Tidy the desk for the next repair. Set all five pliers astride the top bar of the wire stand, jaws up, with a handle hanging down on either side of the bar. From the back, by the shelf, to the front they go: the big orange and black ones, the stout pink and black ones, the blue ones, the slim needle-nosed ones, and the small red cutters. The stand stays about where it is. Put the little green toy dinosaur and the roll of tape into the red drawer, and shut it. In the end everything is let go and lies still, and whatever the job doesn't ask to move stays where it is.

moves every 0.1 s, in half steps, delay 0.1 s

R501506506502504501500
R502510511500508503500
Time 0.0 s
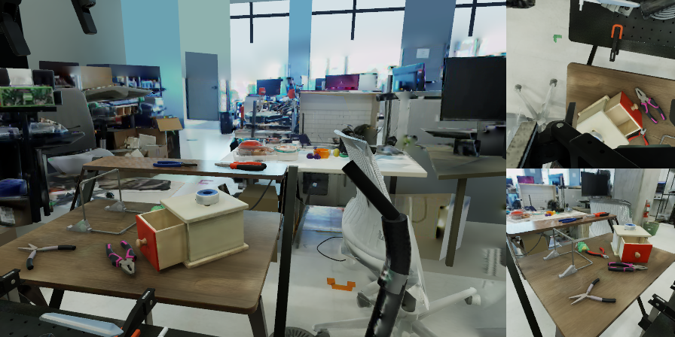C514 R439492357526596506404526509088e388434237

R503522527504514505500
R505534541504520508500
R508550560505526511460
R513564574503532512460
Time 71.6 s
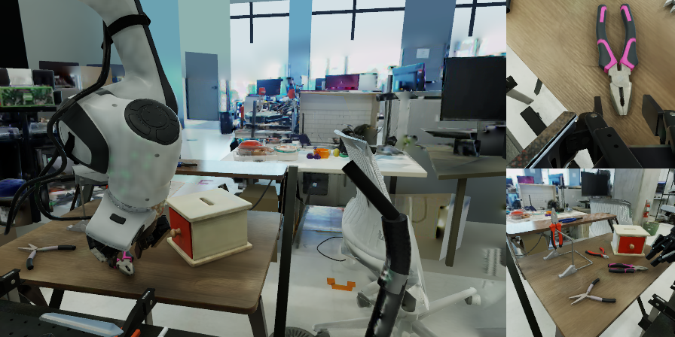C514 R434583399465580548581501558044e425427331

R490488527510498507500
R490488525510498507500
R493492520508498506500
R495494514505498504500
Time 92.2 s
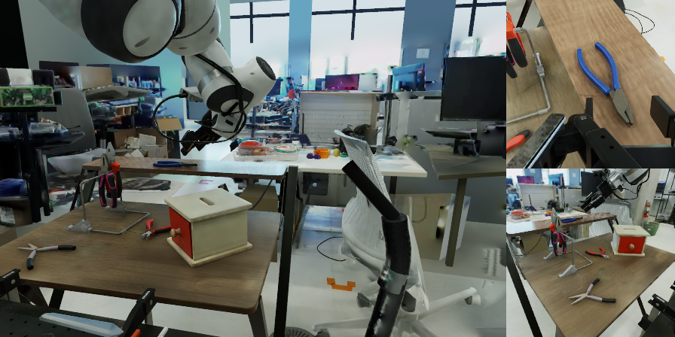C514 R450549493439563548558495581059e451473353

R509512509492508511500
R510512507493508510500
R508514506493506510500
R506516505491506509500
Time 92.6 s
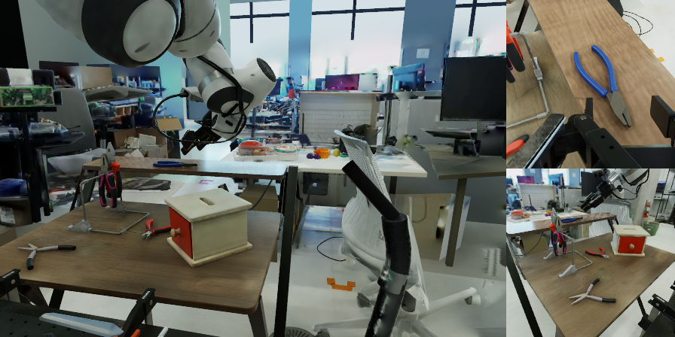C514 R450549494438562548559496581059e451475354

R506514505493506507500
R508510506495504504500
R508504503
R504500501
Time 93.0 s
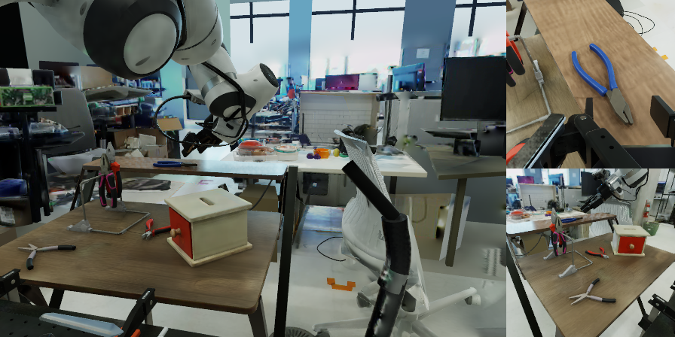C514 R451551495437561548561501579059e451477355

hold
hold
hold
R501502496
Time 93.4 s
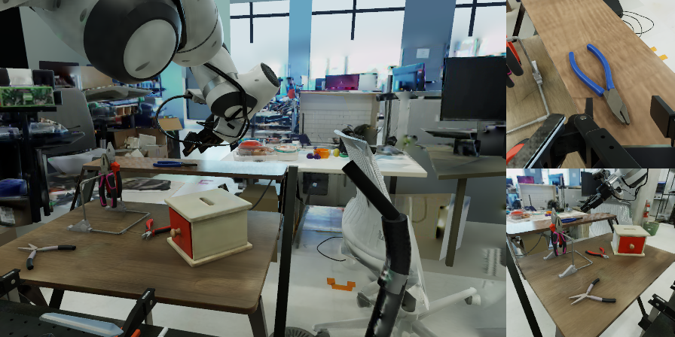C514 R451550495437561548561501579059e451478355

R501500496
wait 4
R498504496
R497506498500502500500
R493516500
R490524503
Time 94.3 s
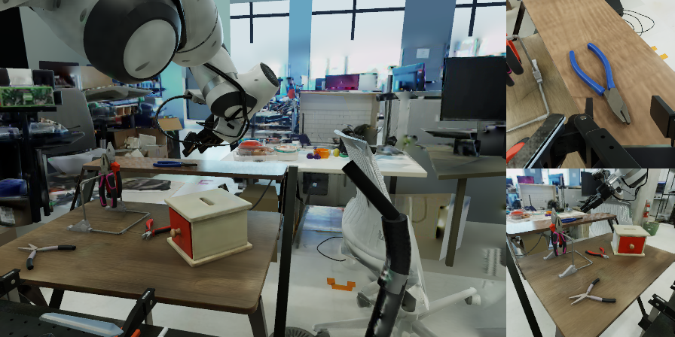C514 R451551495437562548561501579059e450478355

R487532508501506498500
R486538512501506498500
R484542518503508500500
R485544521504508498500
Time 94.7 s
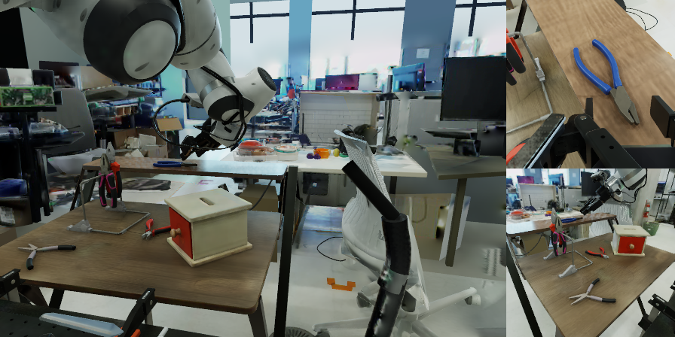C514 R448554495437562547561502579059e450479355

R489538522504508498500
R492532521504506498500
R498522520504506498500
R503516520506506499500
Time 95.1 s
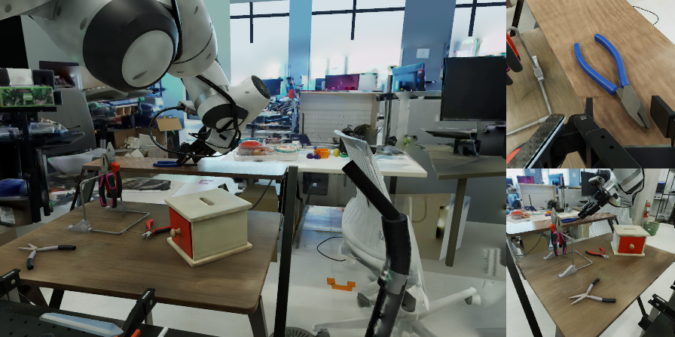C514 R446559495437563547561503579059e449481356

R506510519506506499500
R509508519506506499500
R509508519506506499500
R506508519506506499500
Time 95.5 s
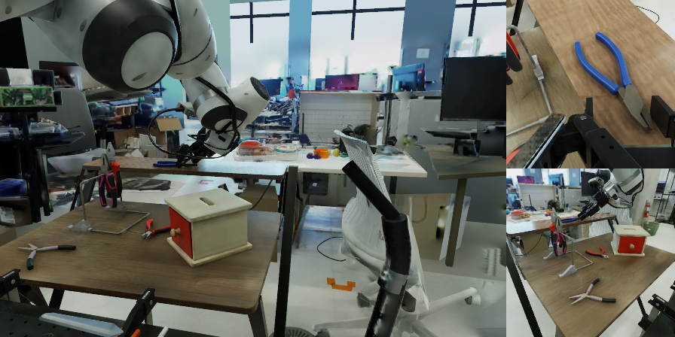C514 R446559496438563547562502579059e449481357

R503508517506504499460
R501504513504504501460
R501502508503502500460
R500500503503500500460
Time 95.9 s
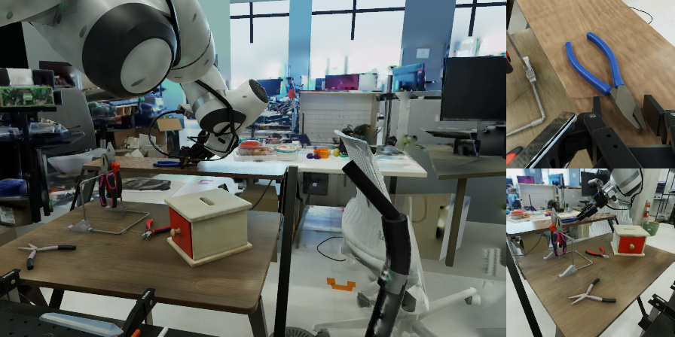C514 R446560498439562550564501577036e448482357

R500502497501498498464
R498502496500498500474
R498502496500498500478
R498502496500498500478
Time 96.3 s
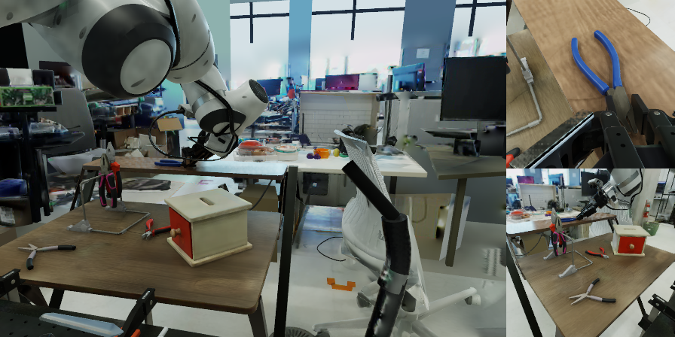C514 R446560498439562550564500577023e448482357

R498502496500498500478
R498502496
R498502496
R498502496
R498502496
R498502496
R498502496
R498502496
R498502496
R498502496
R498502496
R498502496
R498502496
R498502496
R498502496
R498502496
R498502496
hold
R500498497
R500496497
R500486497
R500476497498498496490
R496458495498494489490
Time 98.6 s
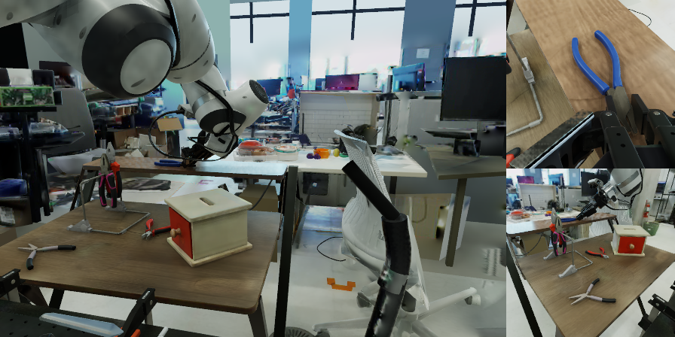C514 R446560498439561550563500578022e448482357

R495440494497490480490
R489416487496484465490
R485396484496478455490
R472378474494470444490
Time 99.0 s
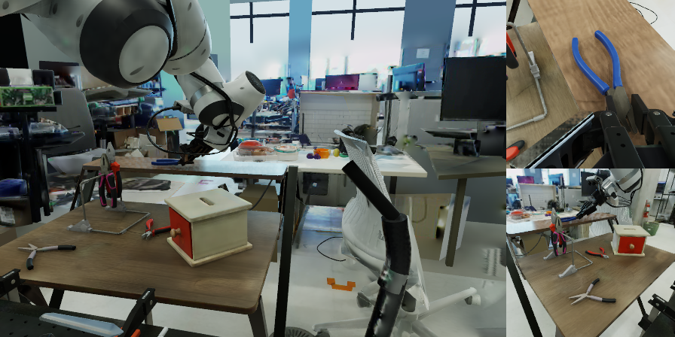C514 R444555497442568544556494583022e446476357

R463370463493464435490
R449368448492456425490
R437368437495450418490
R424376425499442416490
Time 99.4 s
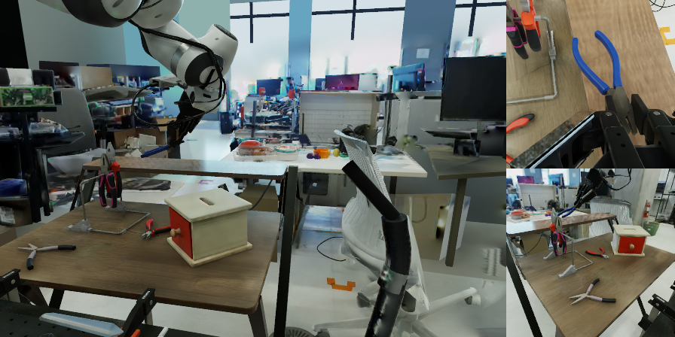C514 R436540492459586530531482593022e437460356

R412382414504436416490
R404398404509430423490
R400410400514426426490
R400428406525422434490
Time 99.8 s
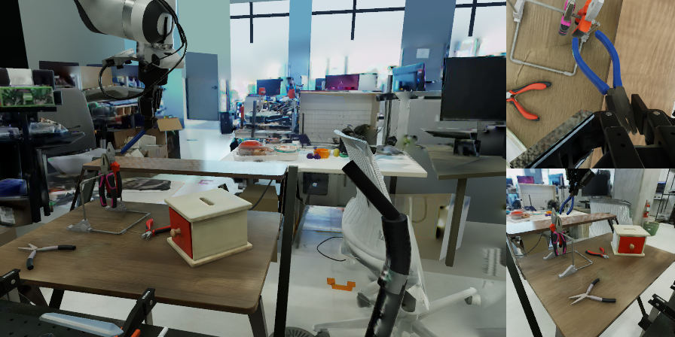C514 R420527481484597521487477597022e424442349

R400442413536420440490
R404460421543418447490
R407472428548418454490
R415484441551422460490
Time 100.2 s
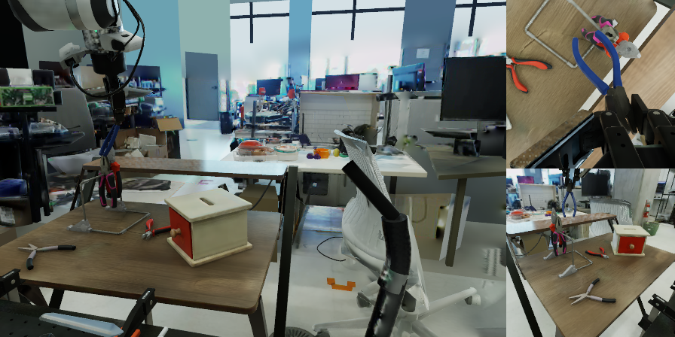C514 R405524471499595533444472578022e415428337

R422490454553428464490
R435496467551436470490
R442498481549442476490
R453494493543452484490
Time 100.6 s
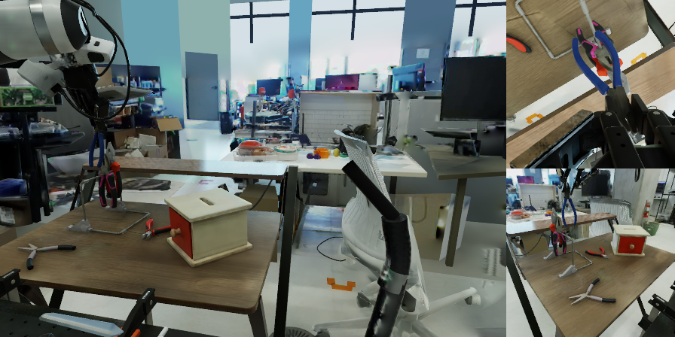C514 R397529465499586552418470548022e412424331

R458492504538460488490
R461484513532472493490
R458482521526480499490
R454480523519486504490
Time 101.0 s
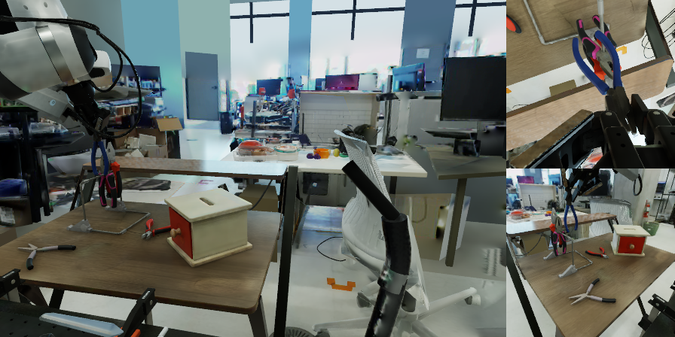C514 R397533464497579561410472532022e411424332

R454478523515488506490
R456474523513492507490
R461470523513492507490
R462466522513494507490
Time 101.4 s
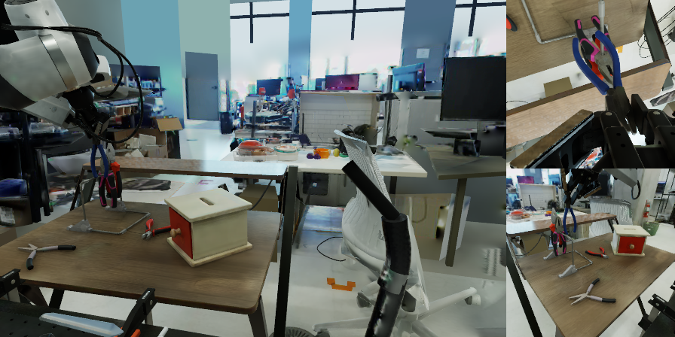C514 R396534464496579562409472530022e409425333

R461466523513494507490
R461466523513494507490
R459466522513494507490
R469472519511494505490
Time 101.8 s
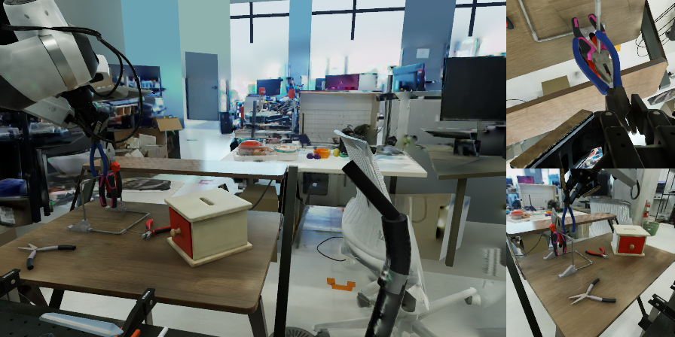C514 R394532465494577564409470528022e409425333

R481482513506496505490
R491492509
R499498504
hold
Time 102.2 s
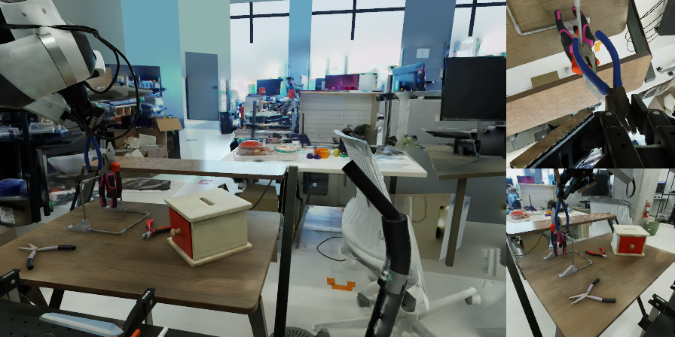C514 R391530466492575566409468525022e409425334

hold
hold
hold
hold
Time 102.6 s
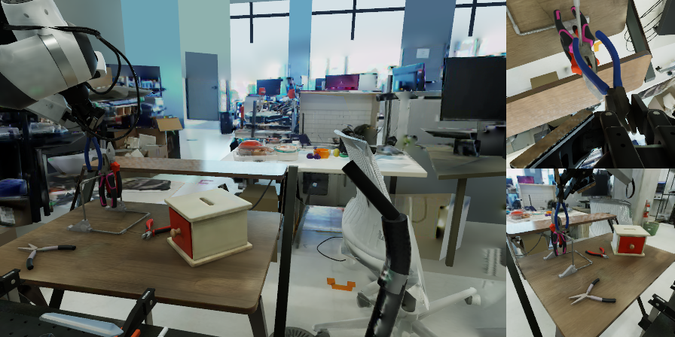C514 R392530467492575566409467526022e409425334

hold
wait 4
R500502500
R502504501501500498490
R502510504502498497490
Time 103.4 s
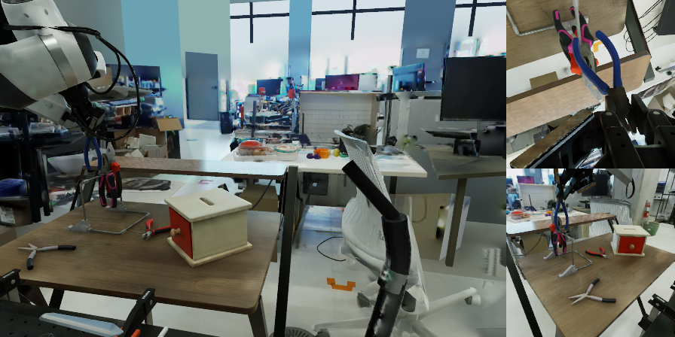C514 R391530467492575566409467525022e409425334

R502516504
R500528507
R500534510501500498490
R498544513
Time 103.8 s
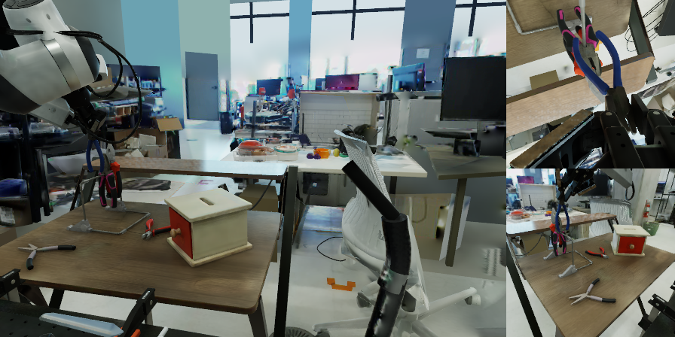C514 R392533467492574566408469524022e407426336

R498550516501500498490
R495556516
R497560518
R498562516
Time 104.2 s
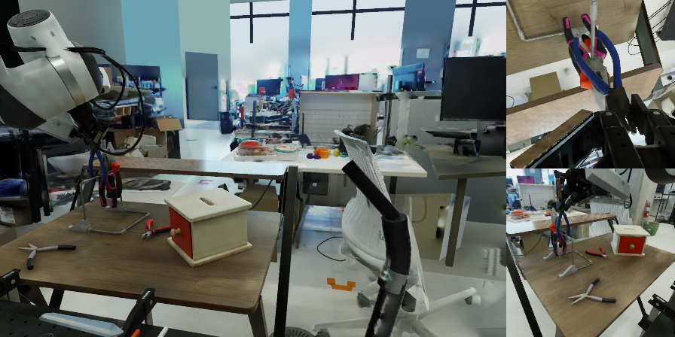C514 R393541467492575566407470523022e403430341

R498562516
R499554514
R501548516
R502534514
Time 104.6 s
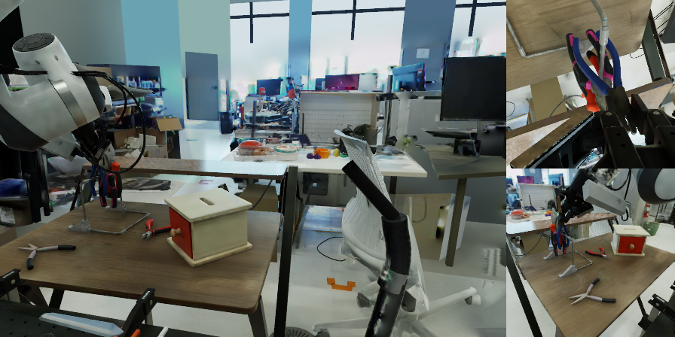C514 R392551468492575566408469524022e400435347

R503524512
R503514512
R503506510
R503500510
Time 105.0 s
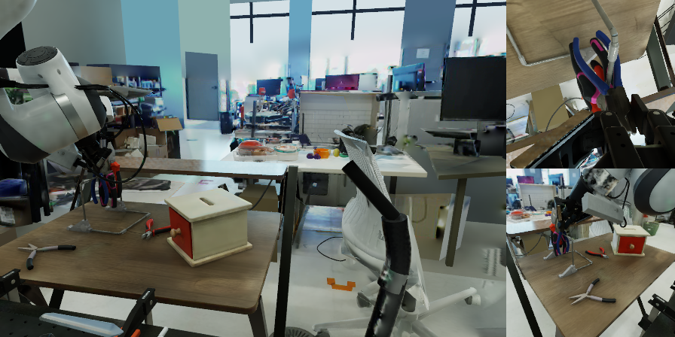C514 R392555468492575566408469523022e398438349

R501496508
R501496508
R501496508
R501496506
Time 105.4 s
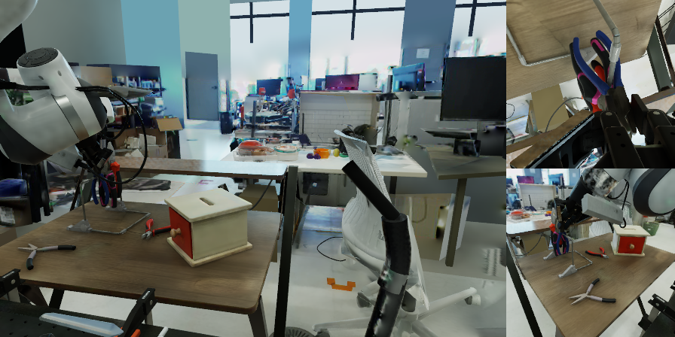C514 R392555469492575566408469524022e398438350

R501498506
hold
hold
hold
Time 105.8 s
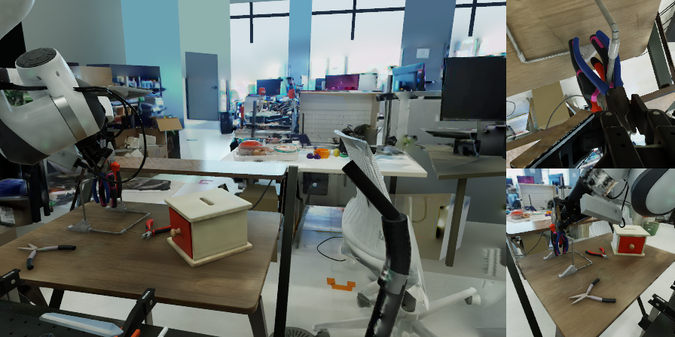C514 R392554469493574567408469524022e397438350

hold
hold
hold
R500498500500500500519
R500498500500500500519
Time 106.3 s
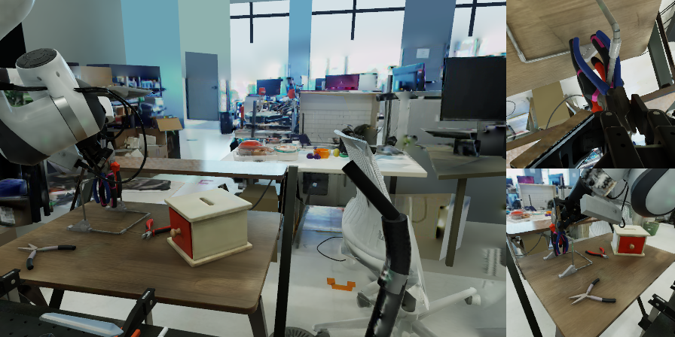C514 R393554470493574567408469524022e397438350

R498498499500500500519
R500500497500500500511
R501502496
R501502496
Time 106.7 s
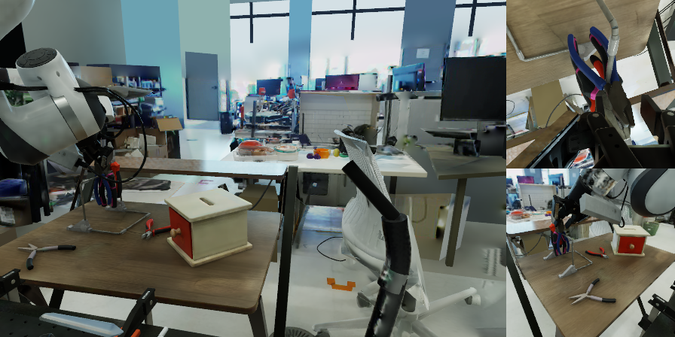C514 R392554470493574567408469524041e397438350

R501502496
R501502496
R501502496
R501502496
R501502496
R500502497
R499498494
R499494494
R500484490
R501476486
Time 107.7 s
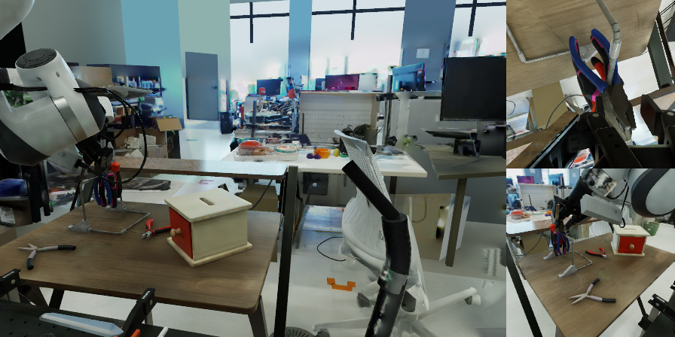C514 R392554469493574567408469524041e397438350

R501464478496498495500
R500456470495494489500
R495452459488488479500
R492456447481484472500
